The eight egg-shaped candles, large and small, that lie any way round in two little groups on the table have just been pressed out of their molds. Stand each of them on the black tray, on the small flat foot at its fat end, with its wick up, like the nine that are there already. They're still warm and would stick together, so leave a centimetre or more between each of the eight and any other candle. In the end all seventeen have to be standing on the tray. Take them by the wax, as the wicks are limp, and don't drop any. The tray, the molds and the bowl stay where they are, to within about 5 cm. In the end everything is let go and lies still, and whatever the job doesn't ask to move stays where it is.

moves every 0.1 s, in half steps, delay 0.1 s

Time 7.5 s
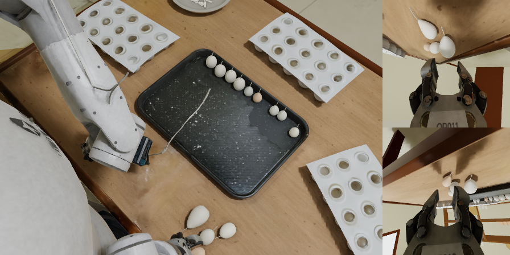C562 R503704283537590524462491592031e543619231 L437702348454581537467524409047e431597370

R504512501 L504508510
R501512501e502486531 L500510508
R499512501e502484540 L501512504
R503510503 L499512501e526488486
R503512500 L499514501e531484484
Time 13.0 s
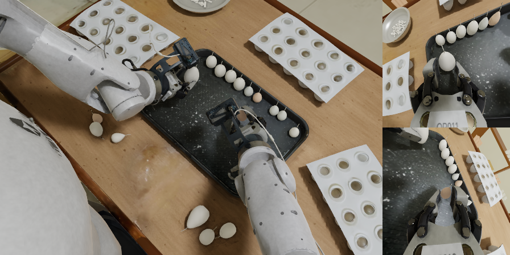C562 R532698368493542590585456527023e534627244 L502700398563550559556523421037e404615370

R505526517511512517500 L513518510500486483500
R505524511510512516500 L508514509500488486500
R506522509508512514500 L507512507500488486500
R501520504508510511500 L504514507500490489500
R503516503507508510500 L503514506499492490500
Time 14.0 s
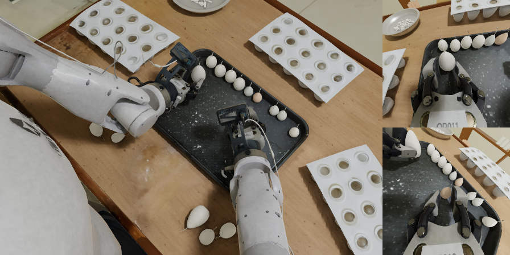C562 R533705372500528596595471509023e523636251 L505705401562537569571510431037e407628359

L499504499
hold
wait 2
R497506500499500499500 L500504500
R499510501499500496500 L499510499
R500512500497500494500 L499512499501498499500
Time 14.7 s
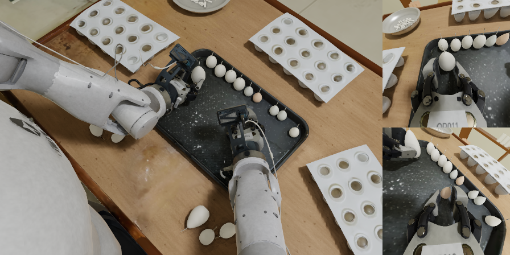C562 R533706372500528596595471508023e522637251 L505706401562536570572510431037e408629357

R501514499497500494500 L497512500
R499510499 L499512499
R499508499 L497508500
R499508499 L499506501
R499508499 L500506500
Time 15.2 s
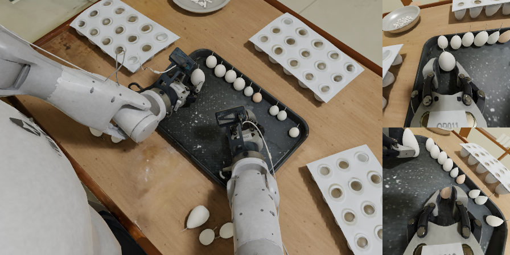C562 R534708372501529596595469508023e521637253 L505708401561536570572510432037e409630355

R499508499 L500506500
R497510497 L499508499
R500500500500500500500 L500500500
hold
hold
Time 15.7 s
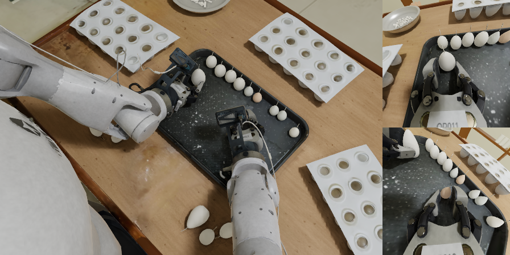C562 R534708373501528596595469508023e520637254 L505708400562535570572510432037e409631355

hold
L497502503
R500502500500500500514 L497502503501500499514
R500502500500500500512 L499500501501500499511
R499496493500500500507 L494496494500500500507
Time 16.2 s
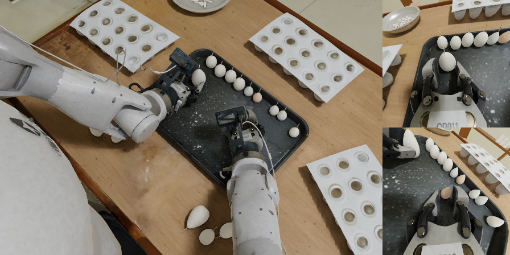C562 R534708372501529596595469508033e521637252 L505708401562535571572510432047e408631355

R496490487 L492490489
R495486477 L483486483
R491482473 L476484478
R488482470499496496500 L472482474500504503500
R484482469497492491500 L471484473498508507500
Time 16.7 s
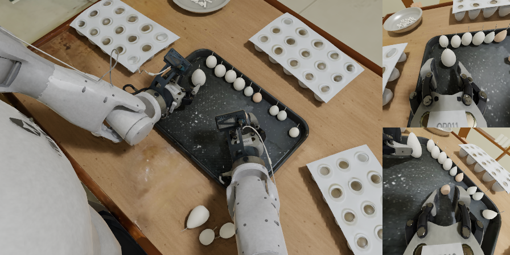C562 R533706368501529596595469508034e526636246 L501705397562535571572510432047e404629358

R482482467493486484500 L469486474500516514500
R485480467490482479500 L471482473501522516500
R486478469488478476512 L468482475501526518495
R485480470488476473512 L468486475501528524495
R484482469486476472508 L468486475500526525492e468448536
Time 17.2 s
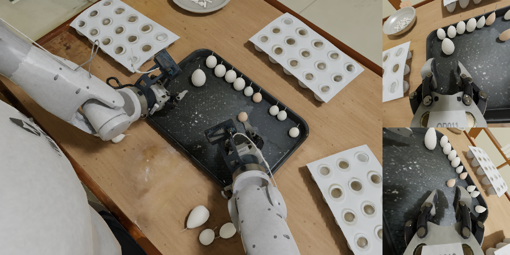C562 R529702358493540591584453527044e535629236 L492701390567547558555521419044e394619368

R482484467485476473500 L468486475500526525494e468450531
R482484467486474472500 L466488477500524525500
R484484469486474472500 L466488480501524524500
R482486467485476473500e517472480 L465488478502526525500
R482484470488476473500e516474482 L464490480501524527500
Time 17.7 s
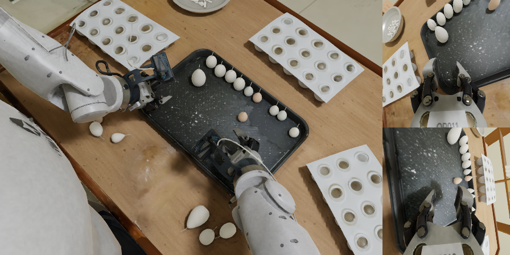C562 R524700348486556582560440552046e542620232 L483699384565563543529531410039e388605376

R482484470488476473500 L465490478501522527500
R484486469486476472500 L465490481502522528500
R482488467486476474500 L464490480502522528500e487464510
R479488467486476474500 L465490481504522527500e487470507
R482488467486476472500 L464492480504520527500
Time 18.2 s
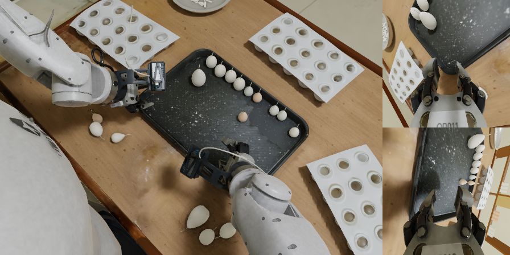C562 R520698339485570570532436570046e546613229 L472698378553578532501537407039e387594380

R479488467486476472500 L465492481505520528500
R482490467486476472500 L463494482505520528500
R479490467486474474500 L465494481505520528500
R481492466485476473500 L465494481505520528500
R482492467486476472500e503490506 L466494480507522527500
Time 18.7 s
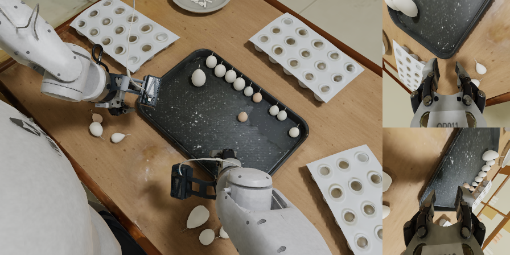C562 R516697330491582556499443582046e548607230 L462697374536589528475537411039e388588382

R478492469488474473500e503492509 L466496480509522527500
R476492470486476474500 L465498478508522528500
R478494469485476473500 L466498477508522528500e516498502
R478496469485474473500 L466498480509522527500e517502500
R479498467485474473500 L465500475510522524500
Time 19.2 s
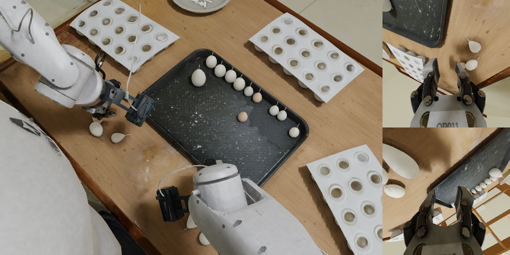C562 R511696321502590543468460586046e548604235 L452696369517594530449534421039e393585382

R479496467488476473500 L465502475510524524500
R479498467488476473500 L464504477509524527500
R478502466485474473500e495470558 L464504480511524526500
R478504469485474473500e490464571 L468504481512526524500
R488502473486476472500 L469506483511524523500
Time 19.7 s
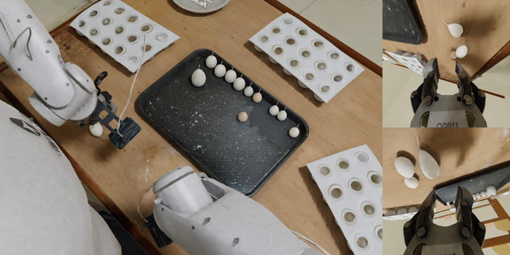C562 R506696313515593534445479581046e547601243 L443697365503593537429528435039e400585382

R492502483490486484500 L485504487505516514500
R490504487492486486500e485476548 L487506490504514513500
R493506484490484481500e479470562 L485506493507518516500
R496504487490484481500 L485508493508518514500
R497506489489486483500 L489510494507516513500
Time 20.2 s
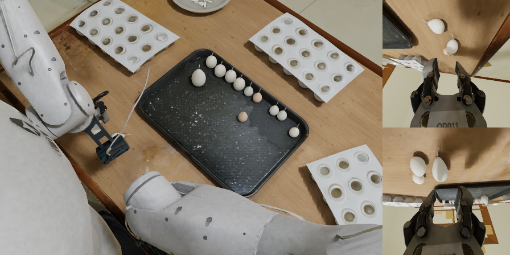C562 R504697308528592528430499572046e543595258 L437698362495590544416520450039e409587380

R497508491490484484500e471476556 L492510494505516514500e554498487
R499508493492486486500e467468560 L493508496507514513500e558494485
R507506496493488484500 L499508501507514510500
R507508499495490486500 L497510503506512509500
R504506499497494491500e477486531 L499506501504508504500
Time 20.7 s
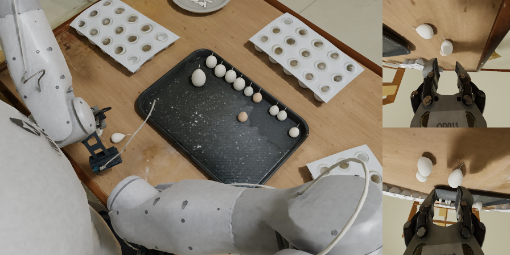C562 R504699306536590526424513563046e537592268 L436700361492587549409513461039e418587378

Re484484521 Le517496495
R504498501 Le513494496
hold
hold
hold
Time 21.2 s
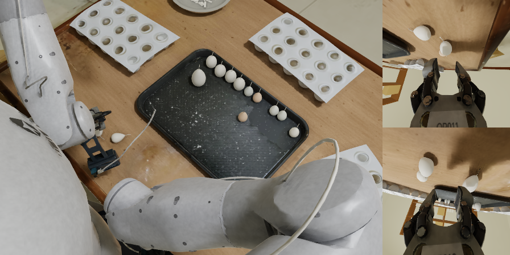C562 R503700306538589525423515562046e534590272 L435701361492586550408513463039e421587377

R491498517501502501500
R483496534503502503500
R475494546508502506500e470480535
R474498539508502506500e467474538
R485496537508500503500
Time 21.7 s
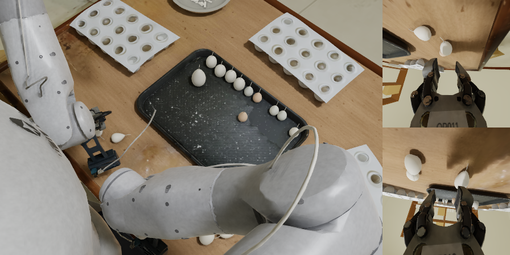C562 R498699313535589529423509564046e531588276 L436701361492586550408513463039e421587377

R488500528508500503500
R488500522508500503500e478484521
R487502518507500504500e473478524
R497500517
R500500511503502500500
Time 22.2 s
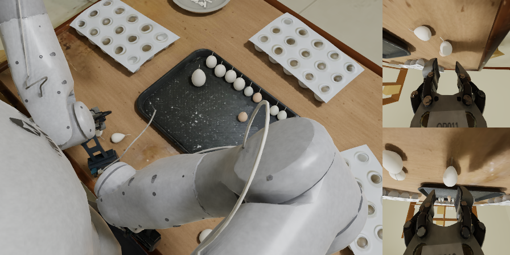C562 R496699318532588534423503564046e526585280 L436701361492586550408513463039e421587377

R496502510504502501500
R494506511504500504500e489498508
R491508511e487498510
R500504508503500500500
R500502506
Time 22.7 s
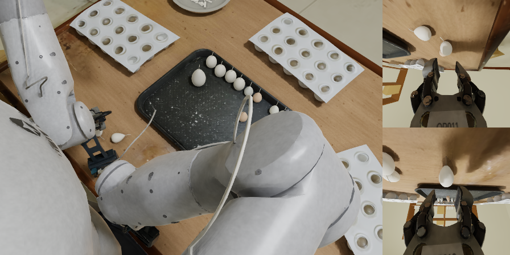C562 R494700320531588536424500565046e524585282 L436701361492586550408513463039e421587377

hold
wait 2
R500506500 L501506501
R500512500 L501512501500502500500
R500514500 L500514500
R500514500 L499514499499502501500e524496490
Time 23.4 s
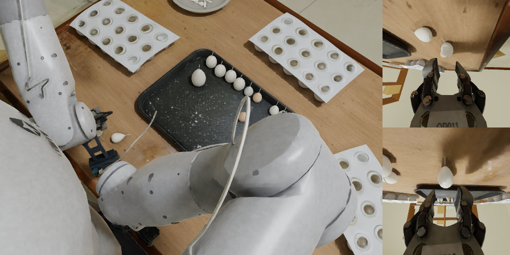C562 R494702321531588536424500565046e524586282 L436702361493586550408513464039e421588377

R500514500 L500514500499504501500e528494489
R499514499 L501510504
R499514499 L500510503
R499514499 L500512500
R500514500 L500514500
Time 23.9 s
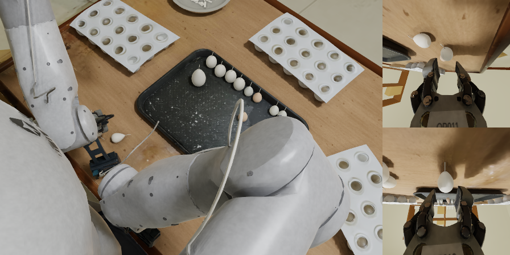C562 R495705321531588537424500565046e523589282 L436705362493586550407512465039e426588375

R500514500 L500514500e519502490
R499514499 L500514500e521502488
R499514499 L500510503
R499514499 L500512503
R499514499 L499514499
